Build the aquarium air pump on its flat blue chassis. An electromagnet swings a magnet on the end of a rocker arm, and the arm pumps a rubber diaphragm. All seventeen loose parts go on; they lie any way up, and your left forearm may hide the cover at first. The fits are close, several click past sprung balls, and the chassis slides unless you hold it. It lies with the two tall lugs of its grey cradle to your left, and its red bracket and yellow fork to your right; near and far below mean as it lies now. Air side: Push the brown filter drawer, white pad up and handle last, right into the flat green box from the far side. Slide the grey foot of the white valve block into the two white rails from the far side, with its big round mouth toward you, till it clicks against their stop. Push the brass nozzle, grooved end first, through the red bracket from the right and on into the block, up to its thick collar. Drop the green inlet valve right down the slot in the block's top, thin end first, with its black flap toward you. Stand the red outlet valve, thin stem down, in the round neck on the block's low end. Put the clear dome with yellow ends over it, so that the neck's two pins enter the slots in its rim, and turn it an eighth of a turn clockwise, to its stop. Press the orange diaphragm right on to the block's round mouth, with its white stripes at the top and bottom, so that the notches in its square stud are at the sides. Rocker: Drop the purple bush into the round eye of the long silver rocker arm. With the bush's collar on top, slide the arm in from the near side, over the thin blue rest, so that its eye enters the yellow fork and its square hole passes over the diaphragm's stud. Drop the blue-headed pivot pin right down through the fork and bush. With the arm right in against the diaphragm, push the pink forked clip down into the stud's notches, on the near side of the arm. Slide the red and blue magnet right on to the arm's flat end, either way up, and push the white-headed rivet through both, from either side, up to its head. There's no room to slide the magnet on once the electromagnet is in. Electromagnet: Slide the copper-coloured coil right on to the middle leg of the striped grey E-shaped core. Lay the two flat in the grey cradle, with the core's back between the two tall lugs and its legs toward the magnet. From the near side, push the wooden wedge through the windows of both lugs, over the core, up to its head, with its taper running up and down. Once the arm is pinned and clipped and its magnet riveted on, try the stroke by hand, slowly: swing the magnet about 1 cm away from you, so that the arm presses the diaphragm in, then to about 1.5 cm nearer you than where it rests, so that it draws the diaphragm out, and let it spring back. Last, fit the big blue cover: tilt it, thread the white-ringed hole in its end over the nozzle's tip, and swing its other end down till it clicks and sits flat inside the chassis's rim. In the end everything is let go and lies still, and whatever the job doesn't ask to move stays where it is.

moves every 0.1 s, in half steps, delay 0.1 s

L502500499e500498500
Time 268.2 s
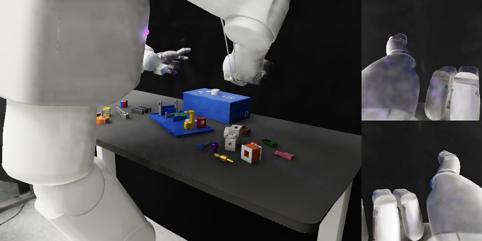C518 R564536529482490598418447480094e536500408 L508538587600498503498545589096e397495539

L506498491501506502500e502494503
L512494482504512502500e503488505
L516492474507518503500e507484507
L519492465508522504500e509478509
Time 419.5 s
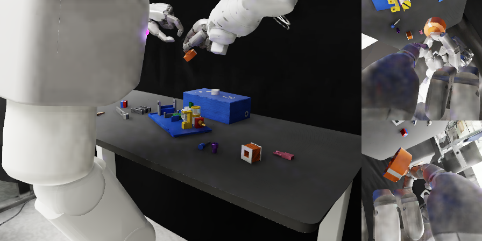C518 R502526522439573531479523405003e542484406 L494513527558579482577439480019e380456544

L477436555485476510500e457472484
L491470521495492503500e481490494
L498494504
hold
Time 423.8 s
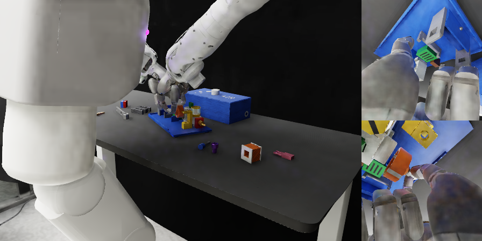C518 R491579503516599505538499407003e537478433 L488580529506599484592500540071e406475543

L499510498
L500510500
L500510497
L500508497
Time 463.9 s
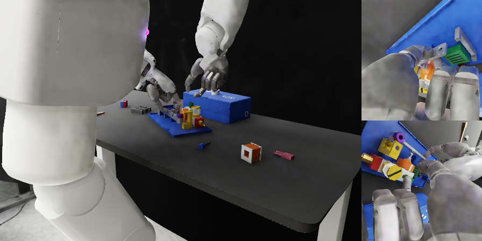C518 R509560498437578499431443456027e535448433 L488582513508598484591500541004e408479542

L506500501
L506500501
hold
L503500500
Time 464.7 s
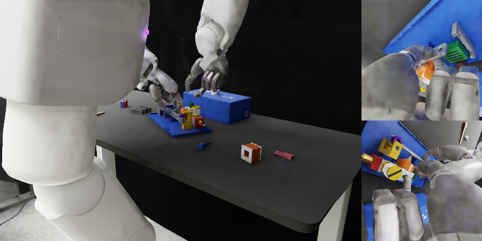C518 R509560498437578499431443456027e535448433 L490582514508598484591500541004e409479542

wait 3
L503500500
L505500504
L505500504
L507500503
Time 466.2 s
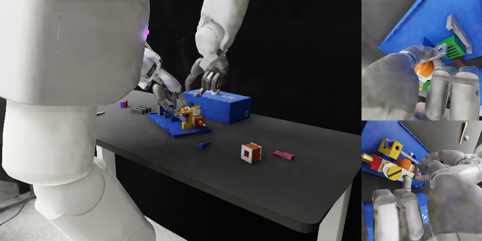C518 R509560498437578499431443456027e535448433 L493582515508598483591500541004e411480541

hold
hold
L501502502498498501515
L501502502498498501515
L498500501500500500509
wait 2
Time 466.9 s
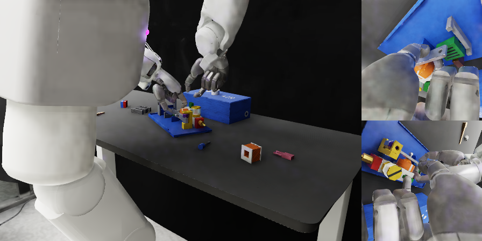C518 R509560498437578499431443456027e535448433 L493582515507598483591501541014e411480541

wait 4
L500494500
L500486500
L500480503
L498474504
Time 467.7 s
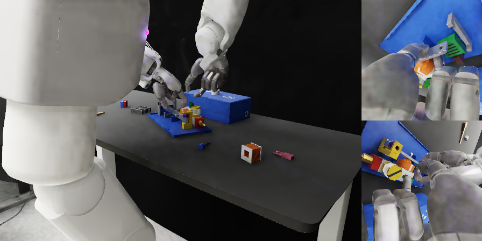C518 R509560498437578499431443456027e535448433 L493579515507598483591500541015e410478542

L498472504
L501476504
L501476504
L498474504
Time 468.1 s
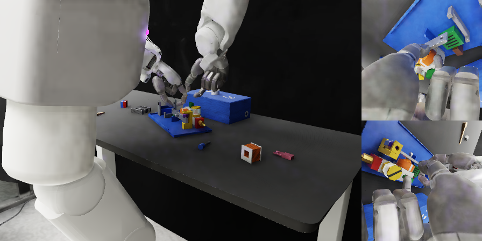C518 R509560498437578499431443456027e535448433 L493574516507598483591500541015e408475543

L498478504
L500490503
hold
hold
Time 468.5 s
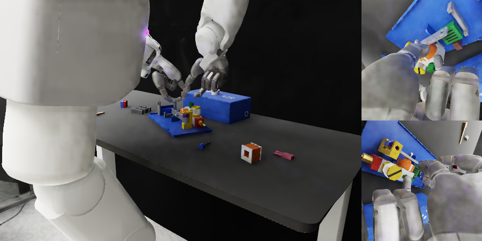C518 R509560498437578499431443456027e535447433 L493571516507598483591500541015e407473543

hold
R498496501499490491500e495490506
R498486501499472471500e481472518
R498482501501468470500e479468519
R501490502501486487500e490484510
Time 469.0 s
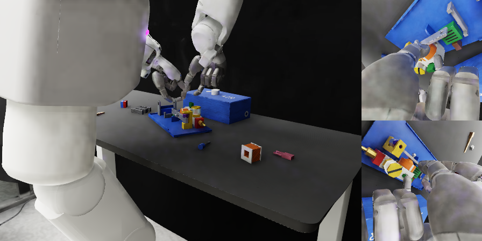C518 R509558498449585491430452446027e533445435 L493571516507598483591500541015e407473543

hold
hold
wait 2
R500502500500498497500e498500501
R505506497501496494500e500500503
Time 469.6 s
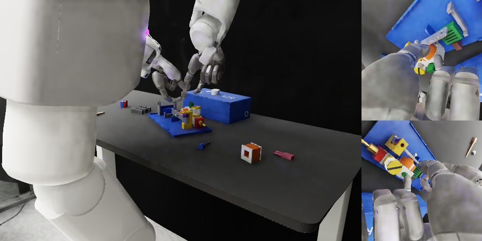C518 R509557498452587489431455444027e532443436 L493571516507598483591500541015e407473543

R511510492500492493500e498500504
R516514489501488487500e498502504
R520518486501484484500e499502506
R522522482502480482500e496504508
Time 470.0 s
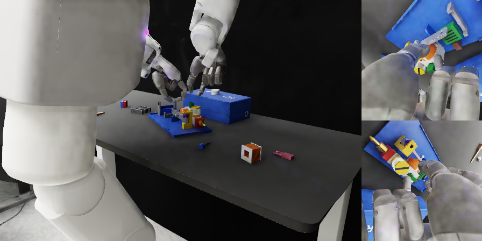C518 R512560496460591486432461439027e532443437 L493571516507598483591500541015e407473543

R523522481502476479500e497504510
R526524482501472477500e497504510
R528524480503470476500e495504511
R527522479504468478500e495504511
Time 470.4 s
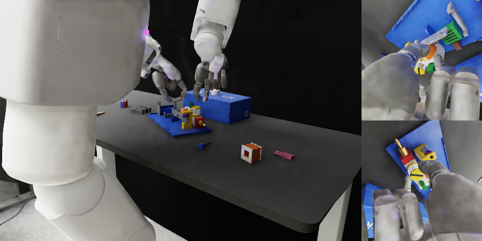C518 R518565492479596482439473425027e531444438 L493571516507598483591500541015e407473543

R522522479504464478500e495504511
R518520480504460478500e494504512
R514520478505458479500e494504512
R510520476505456482500e494506512
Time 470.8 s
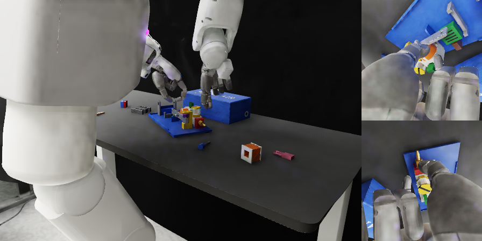C518 R523569487501598482460484410027e530445441 L493571516507598483591500541015e407473543

R504518475503454483500e494504512
R499516474502454486500e494504512
R495516472502452489500e494504512
R490516468501452492500e494506512
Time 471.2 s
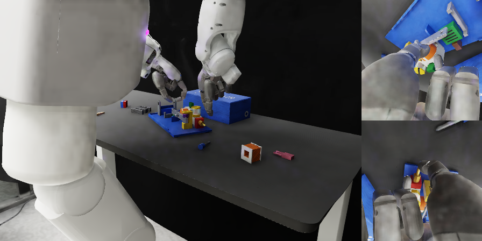C518 R523573482519598489493490401027e529446443 L493571516507598483591500541015e407473543

R485514464499454496500e494504512
R481512462498454497500e494504512
R478512459499454498500e494506512
R479512456498456501500e494506512
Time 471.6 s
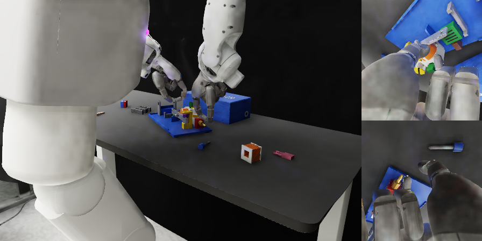C518 R520576474525597496529489405027e527447446 L493571516507598483591500541015e407473543

R479510453495460503500e494504509
R478506452493464505500e494504509
R479506453493466505500e494504509
R482504457495468503500e496504508
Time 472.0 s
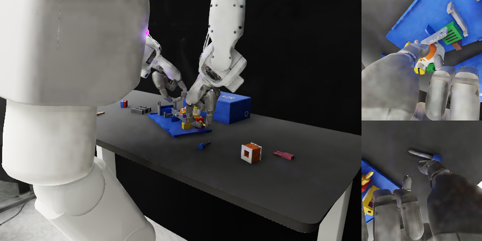C518 R516578463523597500556487418027e526448448 L493571516507598483591500541015e407473543

R484502460495472503500e496502505
R487502465495478506500e496502505
R489500471496484505500e496502505
R493500480497488502500e498502504
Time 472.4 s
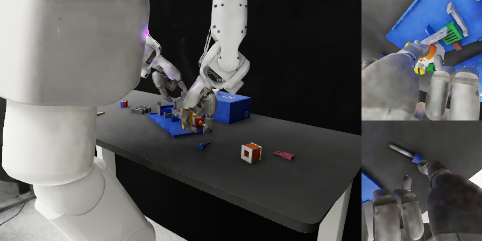C518 R513579455520598501571486431027e525448449 L493571516507598483591500541015e407473543

R496500488498492501500e498502501
R497500495e500500500
hold
hold
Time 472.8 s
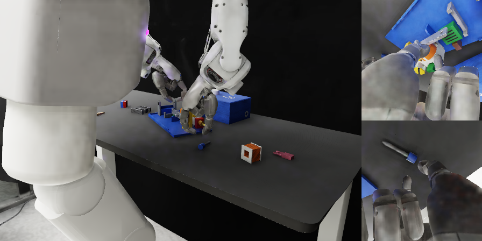C518 R512578453519598501574486434027e525449449 L493571516507598483591500541015e407473543

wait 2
R502512499
R503524498
R502528499e527526476
R500516500e528516470
R503516498
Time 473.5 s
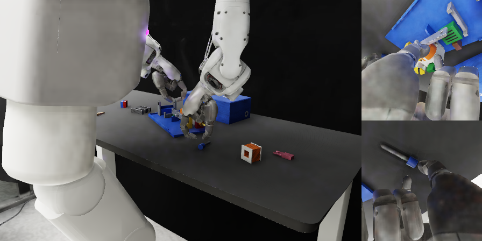C518 R512583453519598501574486435027e528453447 L493571516507598483591500541015e407473543

R504524499
R500516500
R501514502
R503518500
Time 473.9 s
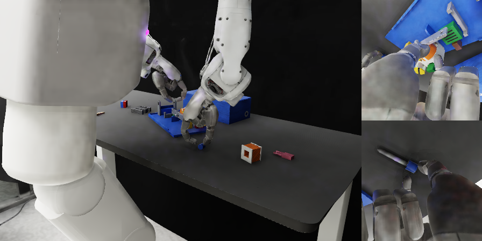C518 R513587452519598501574486435027e530456446 L493571516507598483591500541015e407473543

R500514500498500501496
R500510500
R500506500
hold
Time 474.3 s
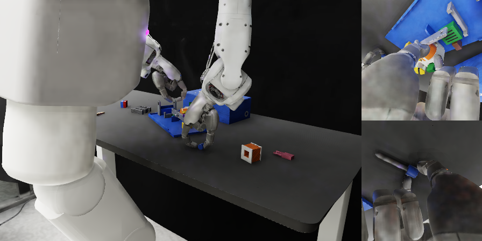C518 R513589452519598500574485435025e530459447 L493571516507598483591500541015e407473543

R500504500
R500506500
hold
hold
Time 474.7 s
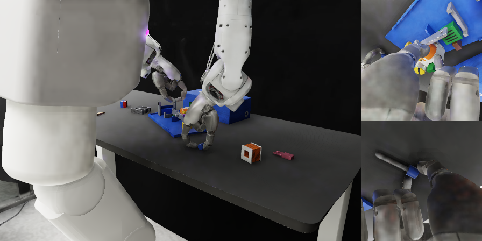C518 R513590453518598500575486435024e530460447 L493571516507598483591500541015e407473543

R502504499500500500476
R502504499500500500476
R503502500500500500488
R503500500500500497488
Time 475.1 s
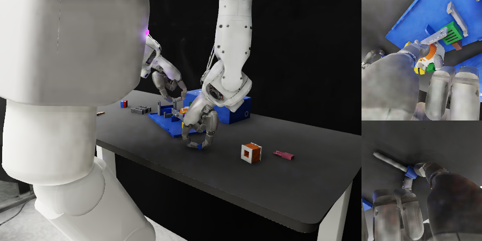C518 R513590452518598500575487435014e530460447 L493571516507598483591500541015e407473543

R503500500500500497489
hold
R501490502
R500478500
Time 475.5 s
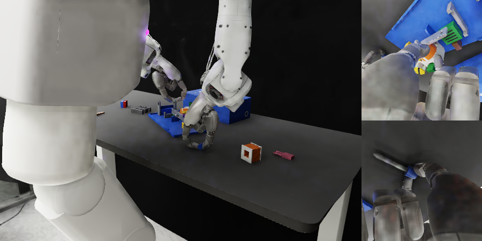C518 R513590452519598500575486435014e530459446 L493571516507598483591500541015e407473543

R500474500e504474488
R501472502e504472488
R501472502
R501482502
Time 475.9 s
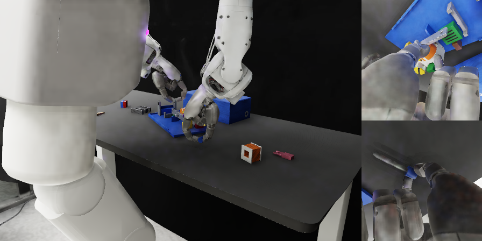C518 R513584452519598500575486435014e530454445 L493571516507598483591500541015e407473543

R500482500
R500476500
R501484502
hold
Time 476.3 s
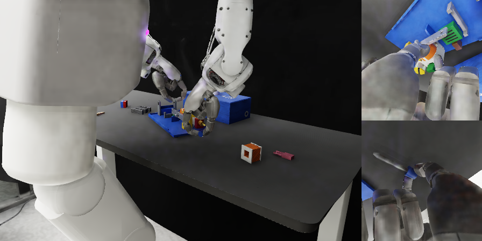C518 R513580453519598500575486435014e530450444 L493571516507598483591500541015e407473543

hold
hold
R497486517505502504490e505490487
R488444560518508512490e515462455
R480392604534510520490e521436419
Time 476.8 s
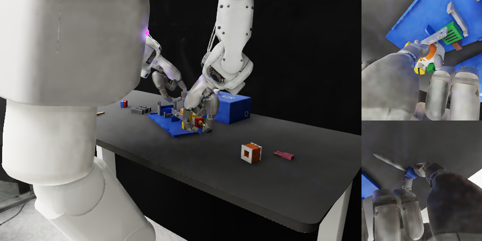C518 R513576456516599504574490433014e530447441 L493571516507598483591500541015e407473543

R480358621545506522490e521430397
R481356609543500519490e513444400
R487400568529498509490e504466433
R497460524512500504490e502488474
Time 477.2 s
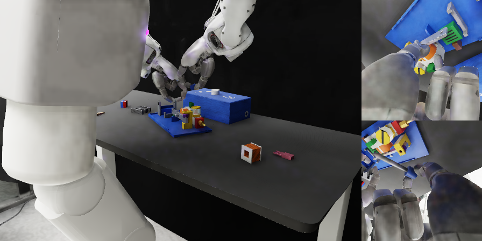C518 R508549479502595531572520433014e534435423 L493571516507598483591500541015e407473543

R500494503
hold
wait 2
R497500502e501502502
R482506505497502507490e505512504
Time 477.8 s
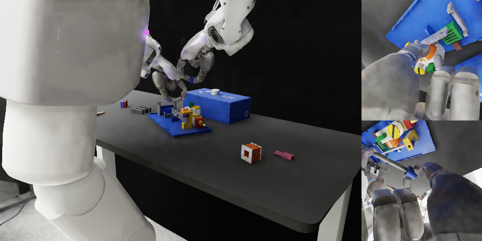C518 R507546480501594534571523434014e534434420 L493571516507598483591500541015e407473543

R464512511495506518490e513528505
R448518512496508525490e519544506
R433518516493512532490e523556506
R423516520492516540490e524568503
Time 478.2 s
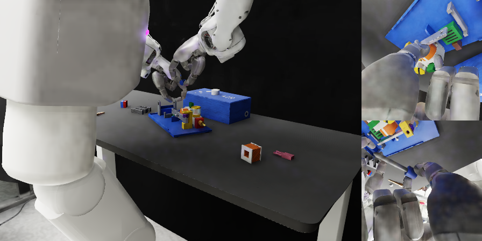C518 R498549483488594532564532430014e537441421 L493571516507598483591500541015e407473543

R417514521491518546490e524578500
R416508523488520550490e521586495
R420500525487524555490e517592486
R430492525487526558490e512596479
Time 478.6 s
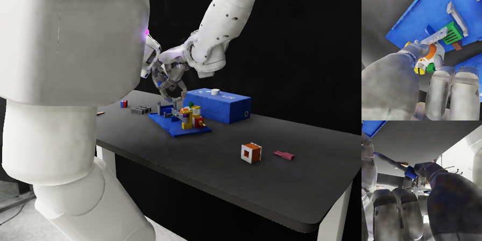C518 R480550489459587529538545419014e542459421 L493571516507598483591500541015e407473543

R444488527485530559490e505596469
R462486529485534562490e500596461
R482488527485536562490e493592456
R504490524485538559490e488584448
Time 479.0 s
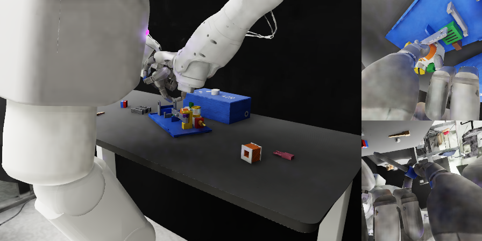C518 R470547496431564534495543410014e542479414 L493571516507598483591500541015e407473543

R525496519487540558490e481576442
R544506513487542555490e477568440
R558514506487542548490e476556438
R568520496488540542490e475544440
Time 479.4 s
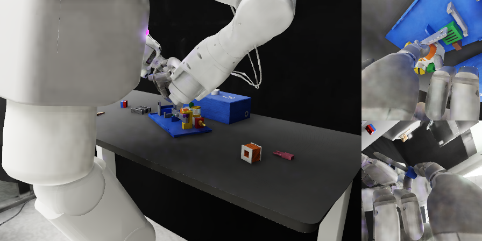C518 R477546500423535553452523415014e539495401 L493571516507598483591500541015e407473543

R573526485489538540490e474536442
R573532478490536534490e476528446
R568534474492534527490e478520452
R562530474493530522490e481514459
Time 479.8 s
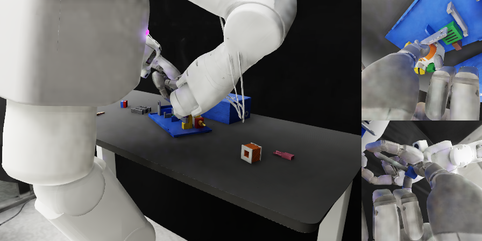C518 R493552498434519573426499433014e533502389 L493571516507598483591500541015e407473543

R550524474494522516490e486506466
R537518479495516511490e490504475
R521512488496510505490e494502487
R507506495e498500497
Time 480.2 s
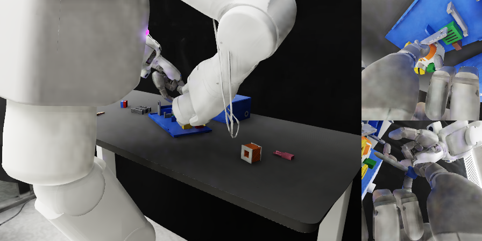C518 R503556493444516581417488445014e530504383 L493571516507598483591500541015e407473543

hold
hold
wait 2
L499478474484496494500e482500503
L499422422448492478500e441502510
